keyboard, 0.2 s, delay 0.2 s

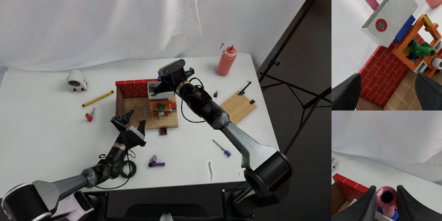R -11 625 449, -48 42 77, 85 0 53, 23. L -119 733 311, 33 22 92, 61 69 -38, 62. Camera 940, -1 91 42, 100 1 0

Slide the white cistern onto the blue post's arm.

R> a2 f4 s5 x23 L> x1
